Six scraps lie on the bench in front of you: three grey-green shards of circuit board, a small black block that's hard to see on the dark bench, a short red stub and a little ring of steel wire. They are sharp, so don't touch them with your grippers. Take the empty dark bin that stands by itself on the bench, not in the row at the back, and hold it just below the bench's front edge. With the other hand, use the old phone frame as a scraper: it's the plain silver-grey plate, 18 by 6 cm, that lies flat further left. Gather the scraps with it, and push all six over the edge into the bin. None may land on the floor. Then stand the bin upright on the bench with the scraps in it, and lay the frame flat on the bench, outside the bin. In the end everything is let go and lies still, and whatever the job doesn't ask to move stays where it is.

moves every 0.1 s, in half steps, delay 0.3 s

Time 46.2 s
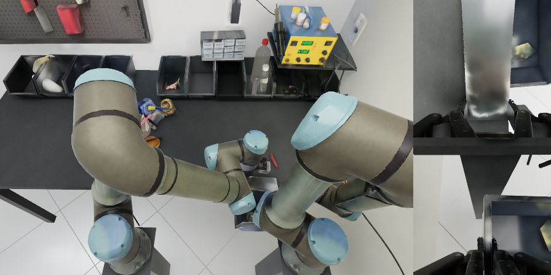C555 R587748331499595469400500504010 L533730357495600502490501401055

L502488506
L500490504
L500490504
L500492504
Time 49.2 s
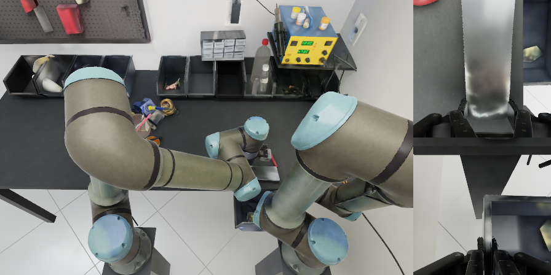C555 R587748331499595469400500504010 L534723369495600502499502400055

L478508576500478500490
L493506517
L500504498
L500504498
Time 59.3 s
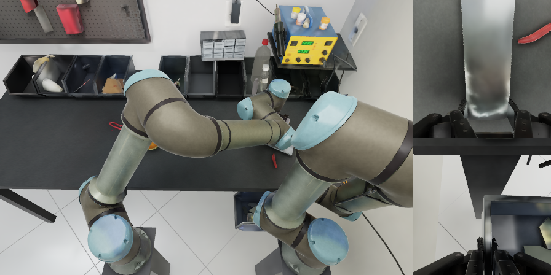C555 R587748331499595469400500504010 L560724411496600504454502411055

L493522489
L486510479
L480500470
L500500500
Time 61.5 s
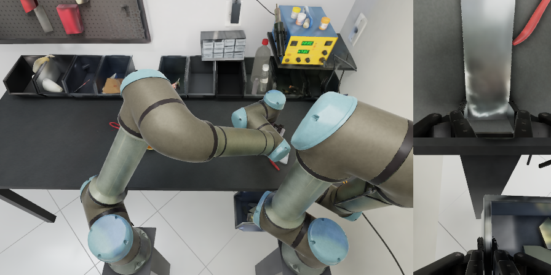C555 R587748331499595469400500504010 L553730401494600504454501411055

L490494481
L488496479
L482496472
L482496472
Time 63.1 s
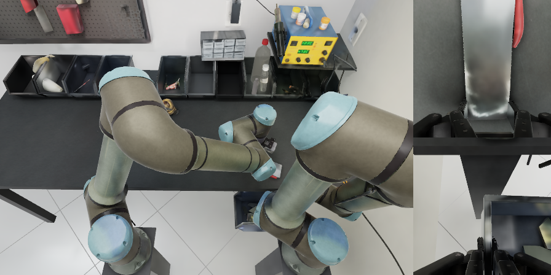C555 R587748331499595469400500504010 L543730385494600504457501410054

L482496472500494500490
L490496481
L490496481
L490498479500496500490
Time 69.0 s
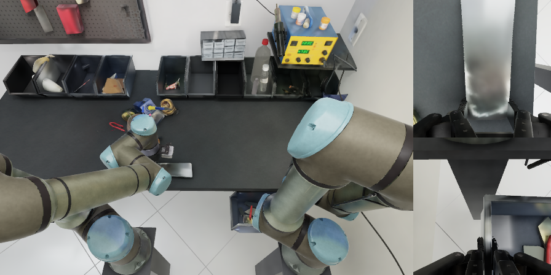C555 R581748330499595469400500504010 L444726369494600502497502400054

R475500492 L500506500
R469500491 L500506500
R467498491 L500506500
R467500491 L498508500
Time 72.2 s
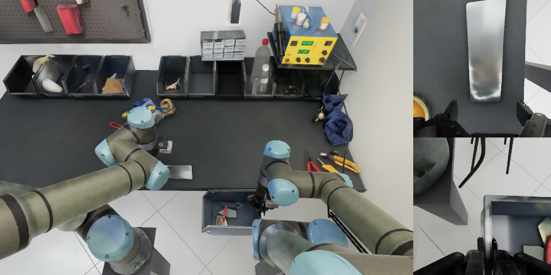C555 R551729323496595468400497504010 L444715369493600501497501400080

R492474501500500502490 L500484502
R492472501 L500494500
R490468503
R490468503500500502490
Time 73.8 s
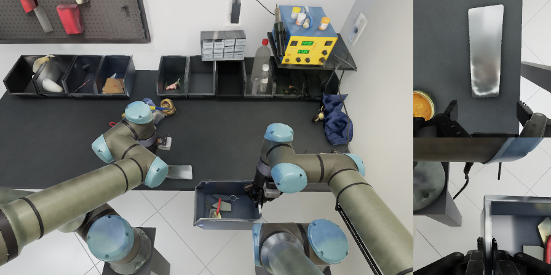C555 R545708324493594468400493504010 L444711369493600502497501400080

R494474505
R491474509500498502490
R495478508
R497488516
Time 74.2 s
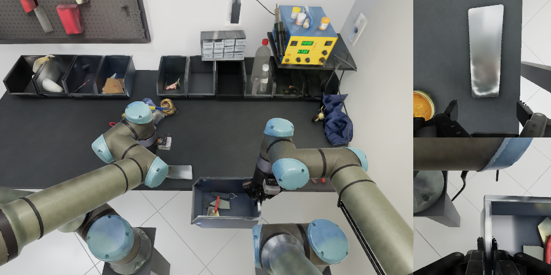C555 R543703324492594467400493503010 L444711369493600502497501400080

R502492524
R502492524
R504496522
R506500525
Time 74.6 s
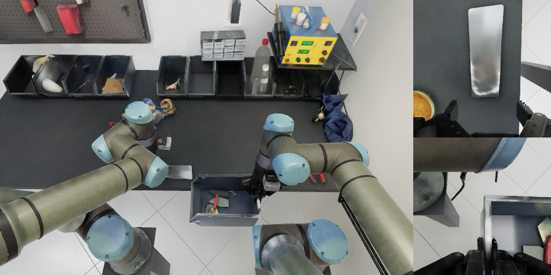C555 R542700326491594467400492503010 L444711369493600502497501400080

R507500535
R507500535
R505500535
R507500535
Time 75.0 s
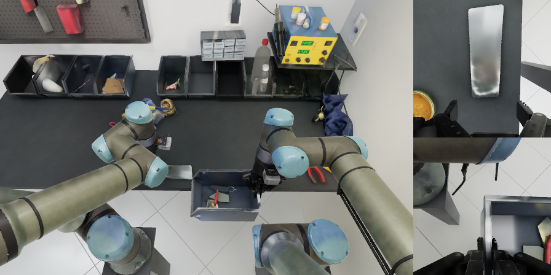C555 R543699330491594467400492503010 L444711369493600502497501400080

R507500535
R507500533
R505500533
R507500535
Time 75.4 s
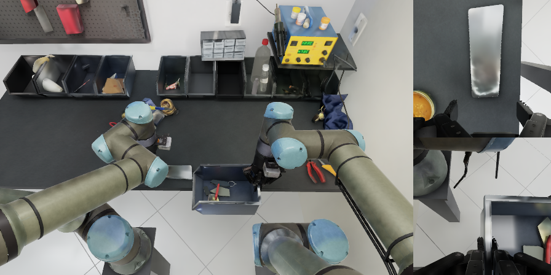C555 R544699337491594467400492503010 L444711369493600502497501400080

R507500535
R507500535
R507500535
R507500535
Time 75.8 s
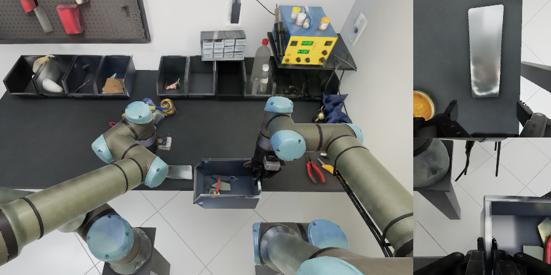C555 R546700342491594467400492503010 L444711369493600502497501400080

R507500533
R507500533
R507500535
R507500535
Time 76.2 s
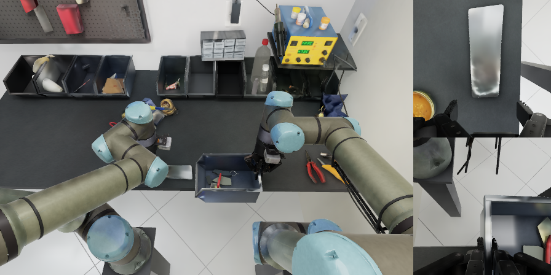C555 R547700348491594467400492503010 L444711369493600502497501400080

R507500535
R507500533
R507500533
R507500533
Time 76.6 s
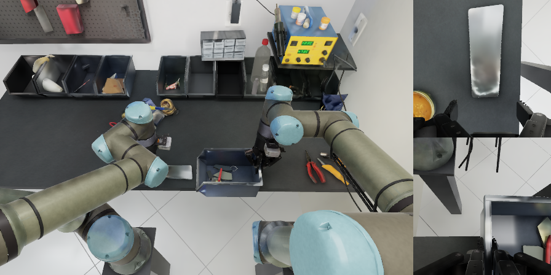C555 R548700354491594467400492503010 L444711369493600502497501400080

R507500535
R507500535
R505500533
R506500531
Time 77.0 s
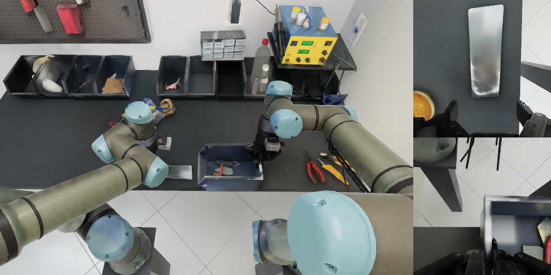C555 R549700360491594467400492503010 L444711369493600502497501400080

R506500529
R506500527
R506500523
R505500518
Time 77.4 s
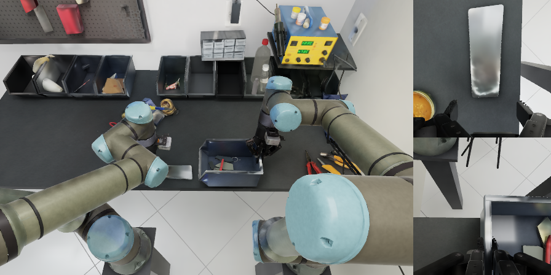C555 R550700365491594467400492503010 L444711369493600502497501400080

R505502516
R503502516
R505504516
R503504514
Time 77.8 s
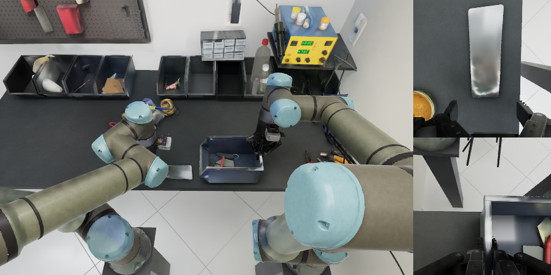C555 R550701368491594467400492503010 L444711369493600502497501400080

R503502510
R501504508
R502506506
R502508504
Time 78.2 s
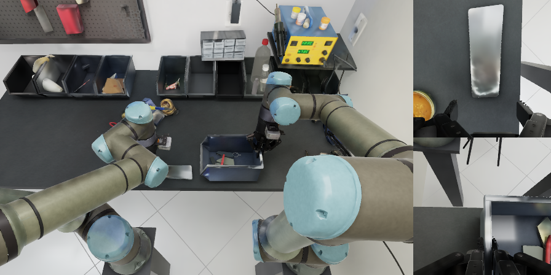C555 R551701371491594467400492503010 L444711369493600502497501400080

R502508502
R502508502
R502508502
R502508502
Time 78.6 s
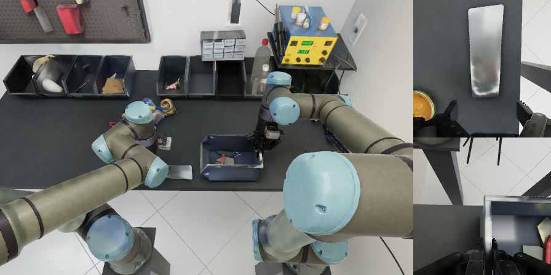C555 R551702371491594467400492503010 L444711369493600502497501400080

R502506502
R502504502
R502504500
R502506500
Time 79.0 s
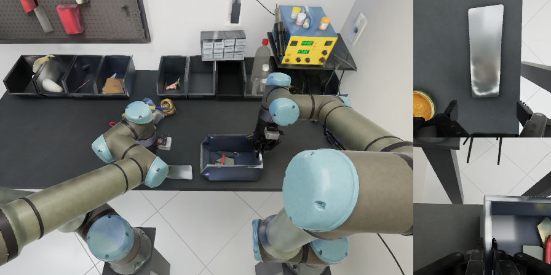C555 R551704372491594467400492503010 L444711369493600502497501400080

R500506500
R500506500
R500506500
R500506500
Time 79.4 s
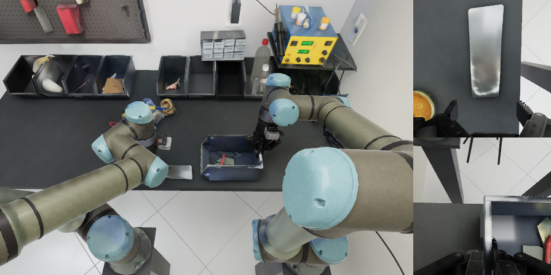C555 R551704372491594467400492503010 L444711369493600502497501400080

R500506500
R500506500
R500504498
hold
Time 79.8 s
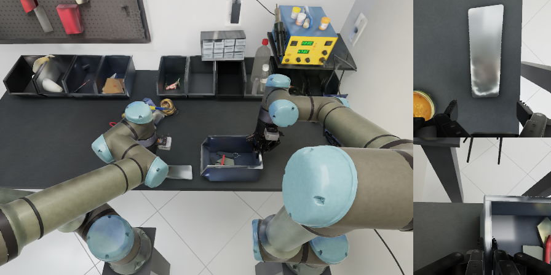C555 R551705372491594467400492503010 L444711369493600502497501400080

hold
hold
hold
R500500500500500500535
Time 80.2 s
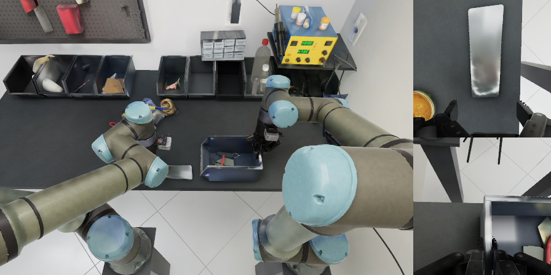C555 R551706372491594467400492503010 L444711369493600502497501400080

R500500500500500500535
R500500500500500500535
R500500500500500500523
R500500500500500500510
hold
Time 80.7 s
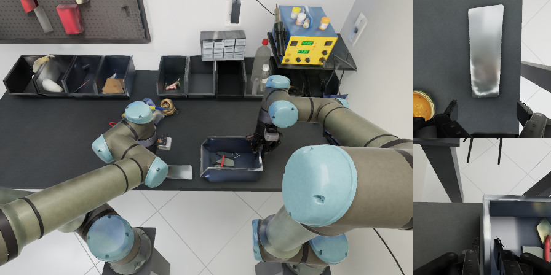C555 R551706372491594467400492503035 L444711369493600502497501400080

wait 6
R500488500
R500476500
R500466502
R500466502
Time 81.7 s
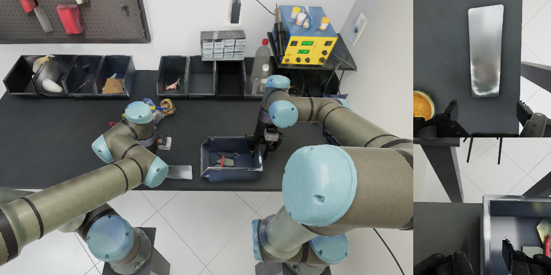C555 R551706372491594467400492503045 L444711369493600502497501400080

R500476502
R500476502
R500474502
R500464502
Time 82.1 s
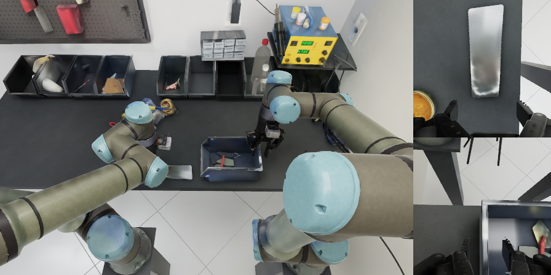C555 R551700372491594467400492503045 L444711369493600502497501400080

R500466502
R500466502
R500466502
R500468502
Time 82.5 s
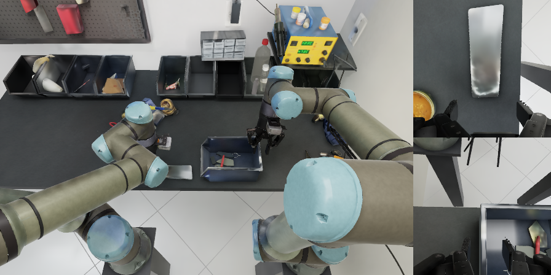C555 R551695372491594467400492503045 L444711369493600502497501400080

R500482502
R500494502
hold
hold
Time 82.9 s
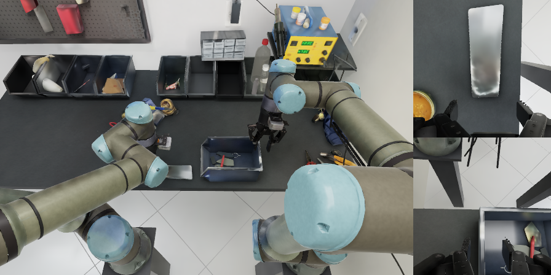C555 R551690372491594467400492503045 L444711369493600502497501400080

hold
hold
hold
hold
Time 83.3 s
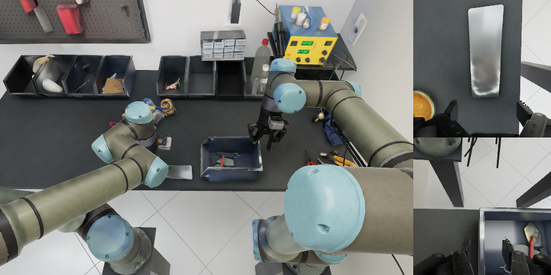C555 R551690372491594467400492503045 L444711369493600502497501400080

hold
hold
hold
hold
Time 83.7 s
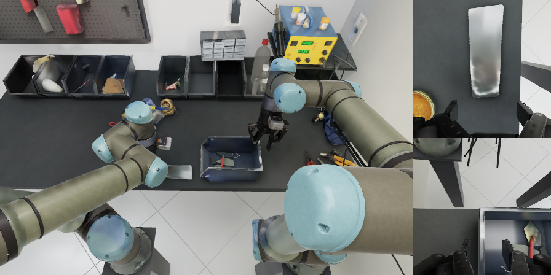C555 R551690372491594467400492503045 L444711369493600502497501400080

hold
hold
hold
hold
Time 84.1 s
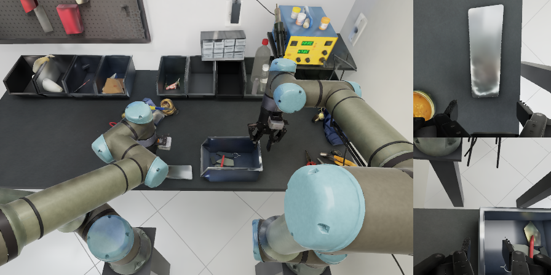C555 R551690372491594467400492503045 L444711369493600502497501400080

done
